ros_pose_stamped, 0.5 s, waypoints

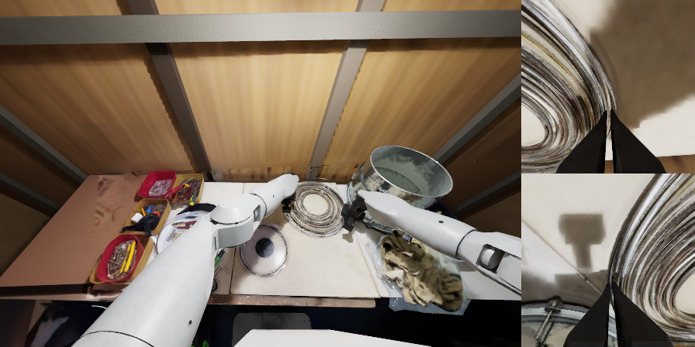R 554 -397 23, -1 -1 -100, 59 81 -2, 6. L 660 -71 23, 0 1 -100, 10 99 1, 5. Base. Camera 156 62 861, 66 1 -75, 0 -100 -1
right_pose: {position: {x: 0.5538, y: -0.3973, z: 0.0228}, orientation: {x: -0.311, y: -0.950, z: 0.008, w: 0.000}}
right_gripper: {position: 0.0057}
left_pose: {position: {x: 0.6603, y: -0.0714, z: 0.0234}, orientation: {x: -0.050, y: -0.999, z: -0.007, w: 0.002}}
left_gripper: {position: 0.0052}
base: {forward: 0.0000, left: 0.0000, turn_left: 0.000}

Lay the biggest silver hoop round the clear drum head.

right_pose: {position: {x: 0.5553, y: -0.3970, z: 0.0437}, orientation: {x: -0.311, y: -0.950, z: 0.006, w: -0.002}}
right_gripper: {position: 0.0000}
left_pose: {position: {x: 0.6607, y: -0.0714, z: 0.0423}, orientation: {x: -0.049, y: -0.999, z: -0.003, w: 0.000}}
left_gripper: {position: 0.0000}
